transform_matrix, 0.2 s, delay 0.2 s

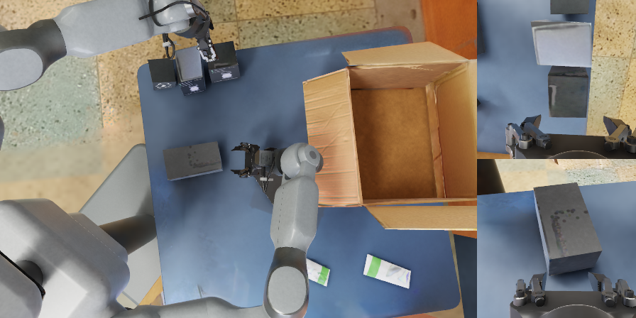R 452 -144 103, -32 48 -82, 79 61 5, 61. L 664 94 272, 19 -18 -97, 66 75 -1, 89. Camera 386 -208 1438, 6 4 -100, 63 -78 1
right matrix: -0.524 0.788 -0.322 0.452 0.631 0.614 0.475 -0.144 0.572 0.046 -0.819 0.103; gripper: 0.061
left matrix: -0.723 0.664 0.192 0.664 0.640 0.748 -0.178 0.094 -0.261 -0.006 -0.965 0.272; gripper: 0.089

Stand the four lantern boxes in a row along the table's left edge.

right matrix: -0.589 0.728 -0.351 0.460 0.600 0.685 0.412 -0.130 0.540 0.032 -0.841 0.088; gripper: 0.060
left matrix: -0.723 0.664 0.191 0.664 0.640 0.747 -0.178 0.094 -0.261 -0.007 -0.965 0.272
